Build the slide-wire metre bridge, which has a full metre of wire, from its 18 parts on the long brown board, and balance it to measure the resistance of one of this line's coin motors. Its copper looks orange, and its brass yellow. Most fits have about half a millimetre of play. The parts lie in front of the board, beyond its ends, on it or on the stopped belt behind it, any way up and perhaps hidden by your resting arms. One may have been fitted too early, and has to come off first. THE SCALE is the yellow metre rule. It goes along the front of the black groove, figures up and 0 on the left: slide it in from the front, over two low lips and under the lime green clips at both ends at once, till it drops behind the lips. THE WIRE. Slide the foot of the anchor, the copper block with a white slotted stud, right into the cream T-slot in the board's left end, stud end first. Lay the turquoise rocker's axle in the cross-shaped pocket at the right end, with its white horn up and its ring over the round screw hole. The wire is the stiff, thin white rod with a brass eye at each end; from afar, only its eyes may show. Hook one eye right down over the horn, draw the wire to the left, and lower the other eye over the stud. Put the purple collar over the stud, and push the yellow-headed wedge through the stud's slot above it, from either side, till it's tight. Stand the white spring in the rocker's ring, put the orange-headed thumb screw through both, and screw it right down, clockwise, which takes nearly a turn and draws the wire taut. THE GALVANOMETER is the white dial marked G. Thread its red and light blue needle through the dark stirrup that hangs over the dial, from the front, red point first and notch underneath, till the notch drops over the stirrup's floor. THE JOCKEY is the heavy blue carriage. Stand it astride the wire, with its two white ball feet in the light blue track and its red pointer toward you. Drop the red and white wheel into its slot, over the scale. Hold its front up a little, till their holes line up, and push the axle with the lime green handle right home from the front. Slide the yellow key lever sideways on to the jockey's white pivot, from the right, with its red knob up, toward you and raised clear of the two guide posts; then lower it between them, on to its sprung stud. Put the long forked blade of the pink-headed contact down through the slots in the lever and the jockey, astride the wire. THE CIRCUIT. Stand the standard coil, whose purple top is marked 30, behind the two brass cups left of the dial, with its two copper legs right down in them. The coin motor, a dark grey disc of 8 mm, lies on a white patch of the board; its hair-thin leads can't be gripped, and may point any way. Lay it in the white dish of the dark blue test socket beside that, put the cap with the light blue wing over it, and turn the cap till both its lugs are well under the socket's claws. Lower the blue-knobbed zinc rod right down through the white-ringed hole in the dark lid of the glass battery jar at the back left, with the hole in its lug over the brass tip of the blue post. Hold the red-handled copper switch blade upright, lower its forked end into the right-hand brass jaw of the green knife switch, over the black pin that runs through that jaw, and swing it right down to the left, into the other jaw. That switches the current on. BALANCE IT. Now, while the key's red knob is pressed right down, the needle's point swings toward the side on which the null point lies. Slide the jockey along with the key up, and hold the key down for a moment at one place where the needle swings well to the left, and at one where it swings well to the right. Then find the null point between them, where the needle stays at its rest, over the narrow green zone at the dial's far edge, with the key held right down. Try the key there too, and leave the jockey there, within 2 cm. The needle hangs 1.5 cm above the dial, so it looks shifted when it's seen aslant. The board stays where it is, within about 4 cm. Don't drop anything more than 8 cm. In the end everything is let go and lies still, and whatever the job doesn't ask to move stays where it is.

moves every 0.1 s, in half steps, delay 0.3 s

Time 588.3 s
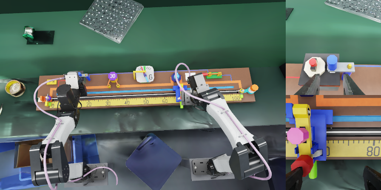C575 R561745316497596528600502504069 L422740338498548587600499503025

R477536517
R484550513
R489552509
R495546504
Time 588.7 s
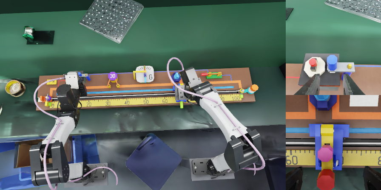C575 R554745321497596527600502505069 L422740338498548587600499503025

R494534507506502499500
R494514511507500501500
R495512509506500499500
R496510506
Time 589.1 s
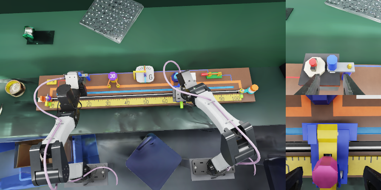C575 R553755321498597526600501504069 L422740338498548587600499503025

R499514503
R500516500
R501514502
R499512503
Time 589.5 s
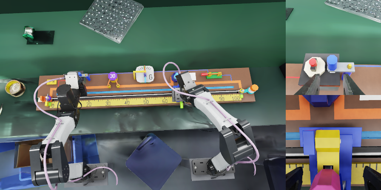C575 R552759322497596528600502503069 L422740338498548587600499503025

R501512502
R501506502
hold
R501496502
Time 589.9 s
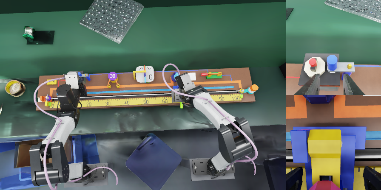C575 R552762322497596528600502503069 L422740338498548587600499503025

R501496502
R501496502
hold
hold
hold
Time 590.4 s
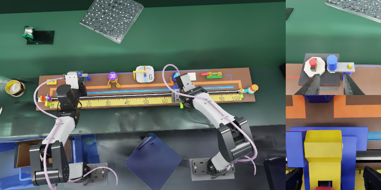C575 R552763322497596528600502503069 L422740338498548587600499503025

hold
hold
hold
hold
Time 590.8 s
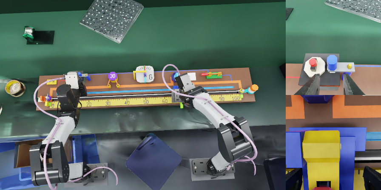C575 R553763322498596528600501503069 L422740338498548587600499503025

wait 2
R498498501500500500460
R498498501500500500460
R501498502500500500460
R501498502500500500460
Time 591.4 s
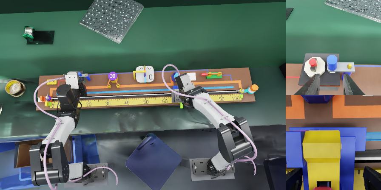C575 R553763322498596528600501503060 L422740338498548587600499503025

R501496502500500500460
R501498502501500502460
R497494499
R494490496500500500490
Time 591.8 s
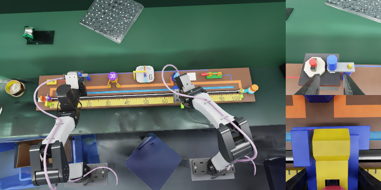C575 R552763322498596528600501503050 L422740338498548587600499503025

R477490497
R462488499
R452490499
R458490499
R462492497
R466492497
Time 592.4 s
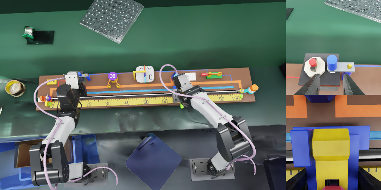C575 R552762322501596528600498503050 L422740338498548587600499503025

R464492498
R462492499502498506490
R462492499502498506490
R469492498501498506490
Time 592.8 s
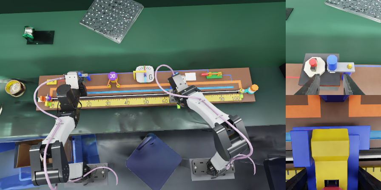C575 R547762322502596528600498502050 L422740338498548587600499503025

R475492498501498506490
R480492498501500508490
R482498499501498508490
R482502499501498508490
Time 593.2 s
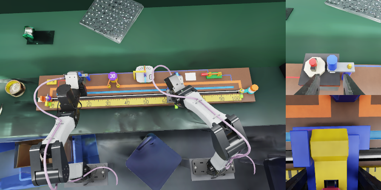C575 R545762322502596528600497503050 L422740338498548587600499503025

R482502499501498508490
R482502499503498507490
R482502499503498507490
R482502499501498506490
R482502499501498508490
R482502499501498508490
R483502501502498506490
R487502501
R494500501
hold
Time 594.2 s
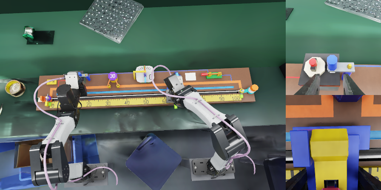C575 R544762322501596528600498503050 L422740338498548587600499503025

hold
hold
R504500500
R504500500
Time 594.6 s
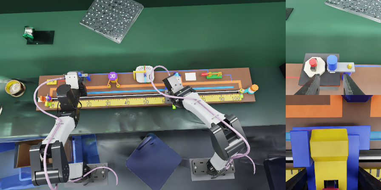C575 R542763322498596528600500504050 L422740338498548587600499503025

R504500500
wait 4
R502500499500500500521
R502500499500500500521
R501498497500500500519
R503496497
R506482493
R506470489
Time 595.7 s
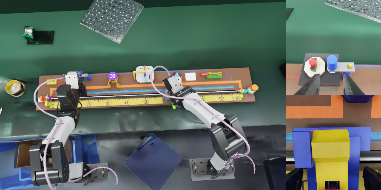C575 R541763322498596529600501504069 L422740338498548587600499503025

R508442488
R510418487
R509394490
R509380492
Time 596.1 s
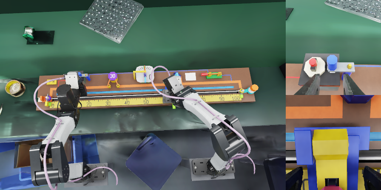C575 R542762321498596529600501504069 L422740338498548587600499503025

R528400479
R546428465492500497500
R548464460491498495500
R544486466489498496500
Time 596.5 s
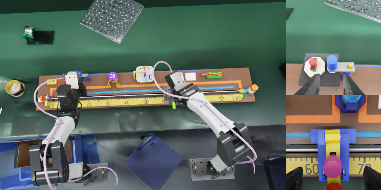C575 R541747322496595532600503504069 L422740338498548587600499503025

R533502471489498496500
R526506474490498498500
R523502477493498499500
R521496478
